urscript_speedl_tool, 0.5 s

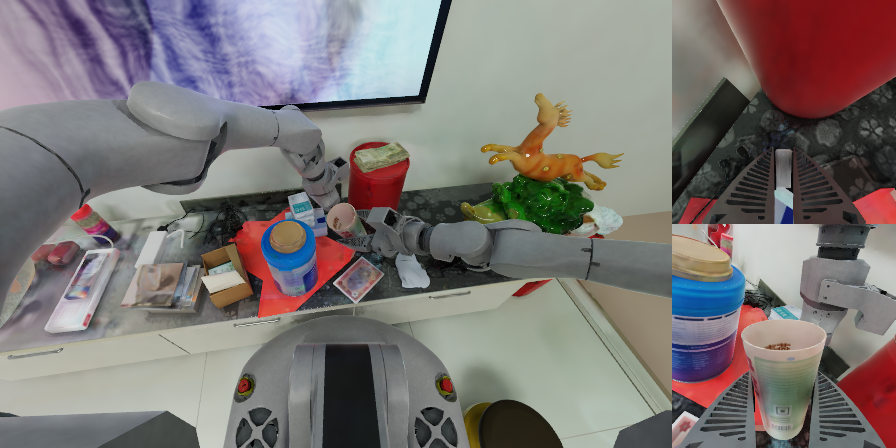R 37 589 462, -64 54 55, 42 -35 84, 79. L -5 679 595, 20 95 25, 67 5 -74, 21. Base. Head 0 51. Camera 705, 0 78 63, 100 0 0

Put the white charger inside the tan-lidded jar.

speedl(in_tool([-0.017, 0.089, -0.085, -0.21, -0.56, -0.70]), a=5) # right
rq_move(174) # right
speedl(in_tool([0.022, 0.022, -0.173, -0.09, 0.14, 0.01]), a=5) # left
rq_move(255) # left
set_base([0.000, 0.000, -0.005])
set_head([0.00, 0.00])
